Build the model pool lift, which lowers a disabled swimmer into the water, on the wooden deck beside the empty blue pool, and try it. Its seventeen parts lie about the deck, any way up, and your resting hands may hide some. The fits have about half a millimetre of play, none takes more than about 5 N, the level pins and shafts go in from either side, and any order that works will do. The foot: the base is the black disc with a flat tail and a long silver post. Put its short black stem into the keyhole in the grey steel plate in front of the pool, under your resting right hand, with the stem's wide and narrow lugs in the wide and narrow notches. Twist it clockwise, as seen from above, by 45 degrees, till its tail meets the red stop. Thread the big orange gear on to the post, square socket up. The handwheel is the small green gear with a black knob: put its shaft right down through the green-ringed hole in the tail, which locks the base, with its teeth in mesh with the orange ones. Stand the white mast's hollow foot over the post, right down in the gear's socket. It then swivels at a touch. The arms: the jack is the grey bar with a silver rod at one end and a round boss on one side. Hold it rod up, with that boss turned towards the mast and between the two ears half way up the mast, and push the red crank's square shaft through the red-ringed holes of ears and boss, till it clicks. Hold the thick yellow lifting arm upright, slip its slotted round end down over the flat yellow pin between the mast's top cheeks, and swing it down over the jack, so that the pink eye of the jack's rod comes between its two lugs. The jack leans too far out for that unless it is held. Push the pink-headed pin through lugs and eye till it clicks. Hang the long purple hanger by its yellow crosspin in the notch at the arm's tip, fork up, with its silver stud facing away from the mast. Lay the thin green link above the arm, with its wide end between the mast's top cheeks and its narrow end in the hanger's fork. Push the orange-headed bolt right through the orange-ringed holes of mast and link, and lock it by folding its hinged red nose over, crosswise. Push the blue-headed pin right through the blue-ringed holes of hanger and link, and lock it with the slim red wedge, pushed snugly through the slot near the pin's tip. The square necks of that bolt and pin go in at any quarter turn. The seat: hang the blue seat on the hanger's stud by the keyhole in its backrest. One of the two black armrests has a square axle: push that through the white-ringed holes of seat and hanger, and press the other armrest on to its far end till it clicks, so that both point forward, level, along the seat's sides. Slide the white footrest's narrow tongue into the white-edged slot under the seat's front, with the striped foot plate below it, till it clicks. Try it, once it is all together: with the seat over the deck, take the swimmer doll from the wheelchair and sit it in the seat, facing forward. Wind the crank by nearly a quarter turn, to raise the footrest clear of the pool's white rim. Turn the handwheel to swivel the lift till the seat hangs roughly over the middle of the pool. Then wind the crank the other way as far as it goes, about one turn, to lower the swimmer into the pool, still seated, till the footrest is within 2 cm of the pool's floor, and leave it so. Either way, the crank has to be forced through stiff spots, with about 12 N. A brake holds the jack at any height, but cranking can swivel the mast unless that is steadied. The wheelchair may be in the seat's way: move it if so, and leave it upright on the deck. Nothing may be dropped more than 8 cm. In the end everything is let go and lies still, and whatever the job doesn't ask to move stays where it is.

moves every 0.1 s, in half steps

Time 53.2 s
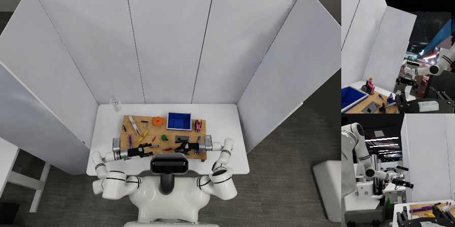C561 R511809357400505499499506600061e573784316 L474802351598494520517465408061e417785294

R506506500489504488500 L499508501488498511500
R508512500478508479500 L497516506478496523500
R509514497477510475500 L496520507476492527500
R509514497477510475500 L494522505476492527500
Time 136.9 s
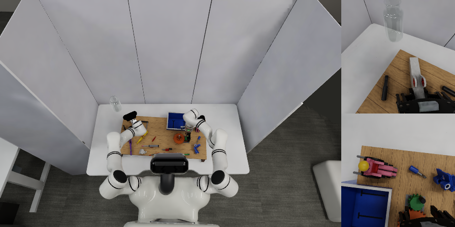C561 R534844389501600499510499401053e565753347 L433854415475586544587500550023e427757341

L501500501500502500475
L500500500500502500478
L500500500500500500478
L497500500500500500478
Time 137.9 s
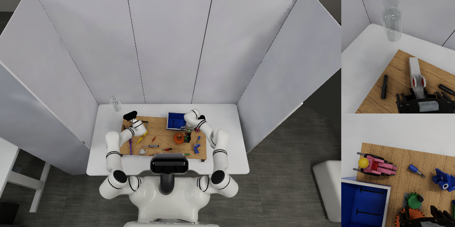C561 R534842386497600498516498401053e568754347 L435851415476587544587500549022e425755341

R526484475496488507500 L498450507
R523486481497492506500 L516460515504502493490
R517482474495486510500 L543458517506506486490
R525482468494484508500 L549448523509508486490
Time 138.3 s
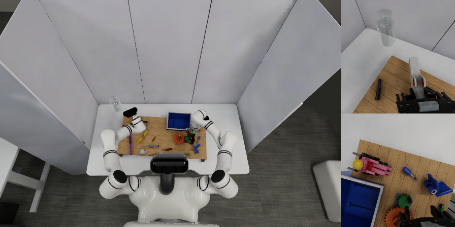C561 R538838381492600494526497404053e577754345 L440841417482586547589493546022e421751342

R519490482496492504500 L529466514506504492490
R518488481496490507500 L531466515506506492490
R521480470495484510500 L545460519508508488490
R530478464494484508500 L554450523509510486490
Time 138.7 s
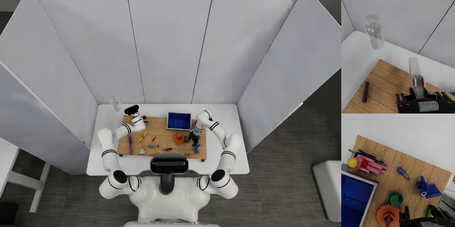C561 R542835376487599490536495407053e584753342 L448834420491585552590484541022e419748342

R521486478496490507500 L536466515505506490490
R519486479496490507500 L536466518506506489490e496502498
R521482472494484508500 L546458520508506488490e496502498
R525480468494484508500 L553454522509508486490
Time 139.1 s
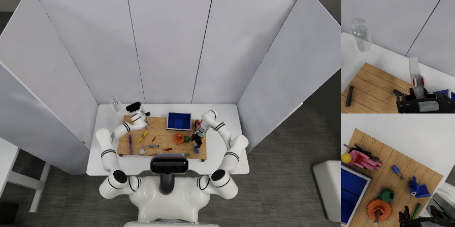C561 R546831371483597485546494412053e589752340 L457826424501583556590475536022e418747342

R516486479497490506500 L535470514506506492490
R515490484497492506500 L536466515506506489490
R513490482497490506500 L547458519508508488490
R516488479497492506500 L557448523510510485490
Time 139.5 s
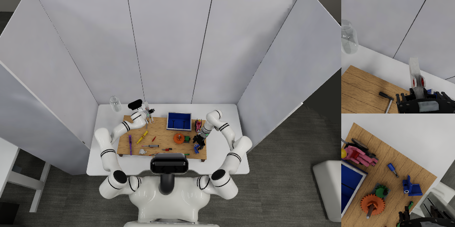C561 R548828367480596481553495415053e593752338 L465819427511580559589466530022e418745343

R512492486498494504500 L539464516506506489490
R507498496 L536466515505506490490
L546458520508508488490
L556448525510510485490
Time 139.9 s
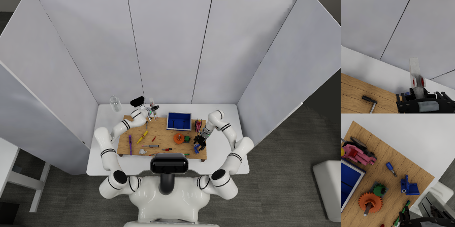C561 R549828366479596481555495416053e594751337 L474811431521576562588458523022e419744343

L535466514505506490490
L536464515505506490490
L546456520508506488490e511506503
L557446523509508483490e514508503
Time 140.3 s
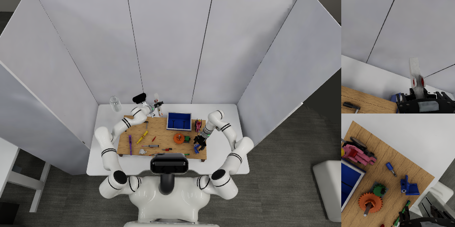C561 R549828366479596481555495416053e594751337 L483803434530571564585450516022e420744344

L539470513505506490490
L536470513505506490490
L549458517508508488490
L559448522509510483490
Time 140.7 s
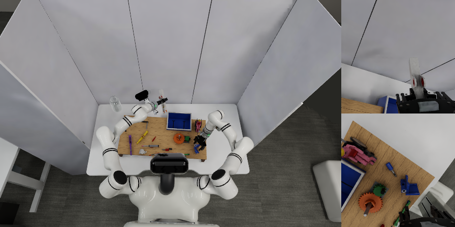C561 R549828366479596481555495416053e594751337 L491796437539565565581443509022e422743345

L541466514506506489490
L534462513506504489490
L538448514509506486490
L545434519512508483490
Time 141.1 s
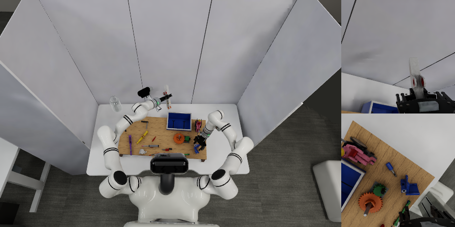C561 R549828366479596481555495416053e594751337 L499786440547558567576435502022e424743346

L528458512507504490490
L519454509507502490490
L518438508510504488490
L521422511515504486490
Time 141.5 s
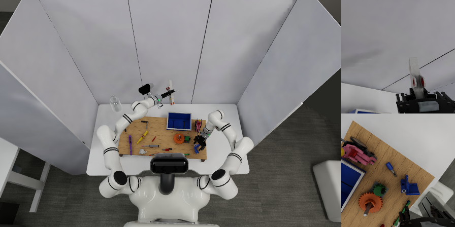C561 R549828366479596481555495416053e594751337 L503775442553549569571430495022e424742346

L511452509509502492490e501506499
L503452506509500492490e497506497
L498442504510500490490
L498424507513500491490
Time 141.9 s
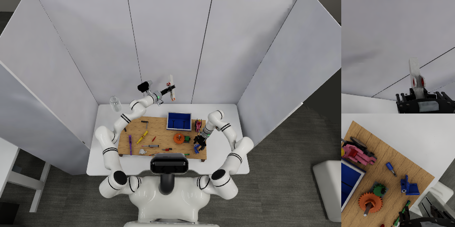C561 R549828366479596481555495416053e594751337 L504764443556541572567426490022e422742346

L497446506510500493490
L498450504510500493490
L496438504512500492490
L496420507515500489490
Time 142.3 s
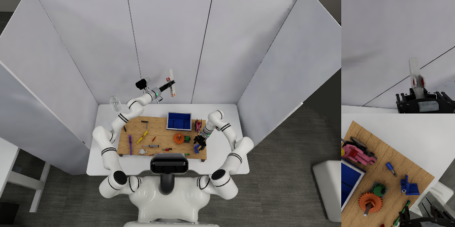C561 R549828366479596481555495416053e594751337 L504752444558532575563424483022e420740345

L496448504509500492490e499506499
L497450503509500492490e501508499
L500442503510500490490
L498424504515500489490
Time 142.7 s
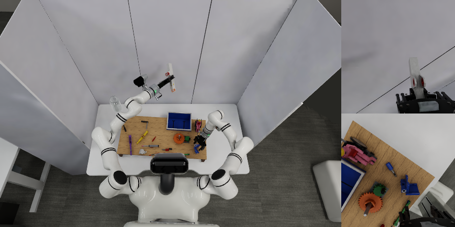C561 R549828366479596481555495416053e594751337 L503740445560522577558421478022e420740345

L498446504510500493490
L500446503510500493490
L500434503513500491490
L498416504516500488490
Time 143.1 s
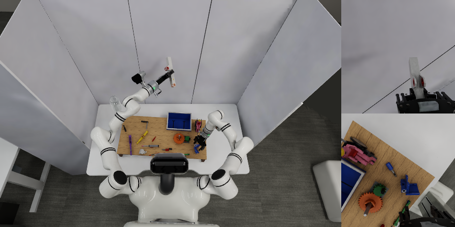C561 R549828366479596481555495416053e594751337 L502728446561513578553420471022e419739345

L499446501509500492490
L499446501509500492490
L498436504512500492490
L497418506515500489490e514498506
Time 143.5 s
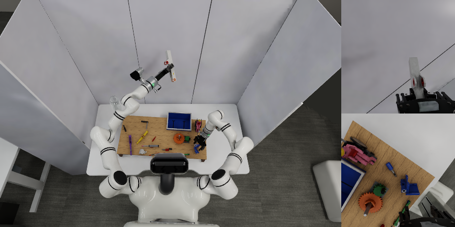C561 R549828366479596481555495416053e594751337 L502716446561503579549420465022e420737346

L497446503509500492490e513502505
L501452501507500493490
L500438503512500492490
L499416501516500488490
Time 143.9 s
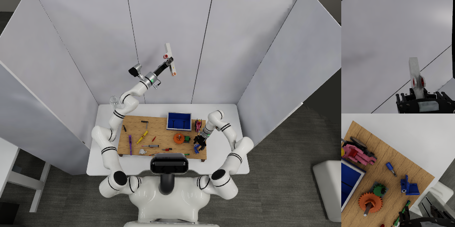C561 R549828366479596481555495416053e594751337 L501704447561493579544420459022e422736346

L499446501509500492490
L500448503509500492490
L497434506513500491490
L497418503515500489490
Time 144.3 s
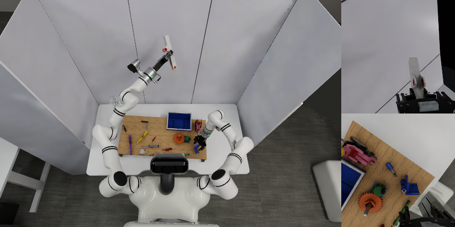C561 R549828366479596481555495416053e594751337 L501692448560484578540421453022e423734347

L497446500509500492490
L496446498509500492490e515498505
L489436502512500489490e518496505
L490424498513500488490
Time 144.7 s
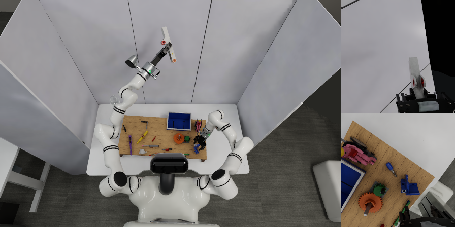C561 R549828366479596481555495416053e594751337 L499680448559474577536423447022e426732348

L494452497507500490490
L483452494509498492490
L468444495512494489490
L459430494515492486490
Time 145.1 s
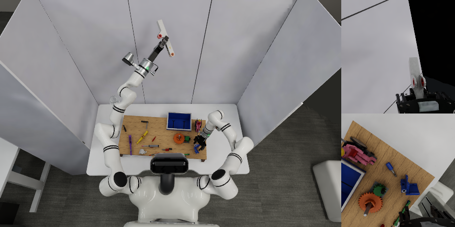C561 R549828366479596481555495416053e594751337 L494669447554465576532425442022e426731349

L478454494509496492490
L469460490507496490490
L454456488509492489490
L444450487512490489490
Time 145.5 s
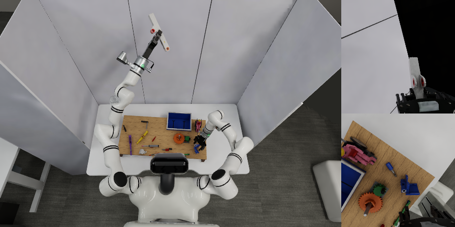C561 R549828366479596481555495416053e594751337 L486659445548456576529426439022e426732348

L466472493507494493490
L463474493506494492490e510516502
L452466487507492490490
L443458485509490489490
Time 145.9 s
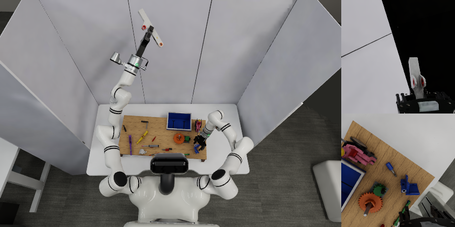C561 R549828366479596481555495416053e594751337 L477652443541449575528428436022e427734349

L463476493506494492490
L463474493506494492490
L451466488506492489490
L441454484510490488490
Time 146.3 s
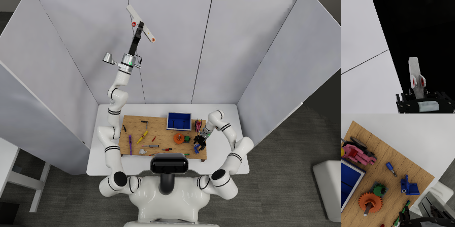C561 R549828366479596481555495416053e594751337 L467645441533442575527430434022e428735349

L468472489506494492490
L466472490506494492490
L455464487507492490490
L443454482510490488490
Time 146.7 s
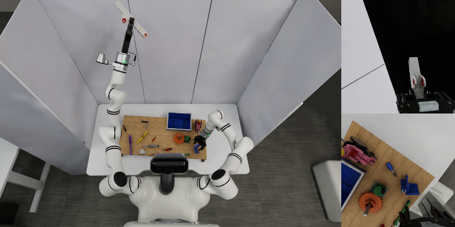C561 R549828366479596481555495416053e594751337 L457638438524436573526431432022e430735349

L465472489506494492490
L466472490506494492490
L454464488507492490490
L444454484510490488490
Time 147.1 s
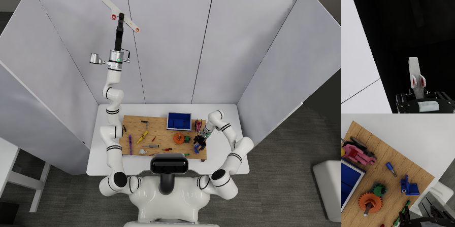C561 R549828366479596481555495416053e594751337 L448632436515431571526433430022e432734350

L464470490507494490490e517492503
L465470489506496492490
L455466490506494489490
L441454481510490488490
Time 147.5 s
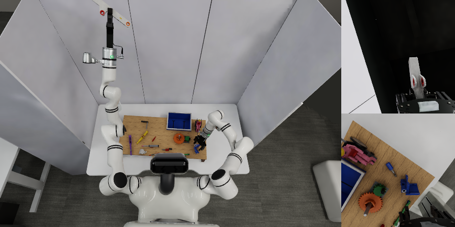C561 R549828366479596481555495416053e594751337 L439625434507427568525435428022e434731350

L465468486507494493490
L462472489506494492490
L448466488508490488490
L440458482510488488490
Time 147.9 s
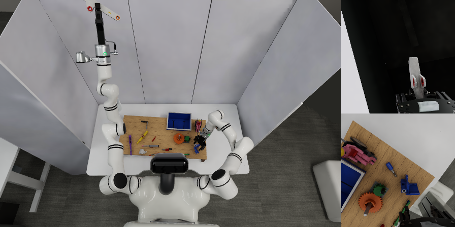C561 R549828366479596481555495416053e594751337 L429618431497423564525437426022e436728351

L465472486507494493490
L455484484505494490490
L440490485503490486490
L434488482505488485490
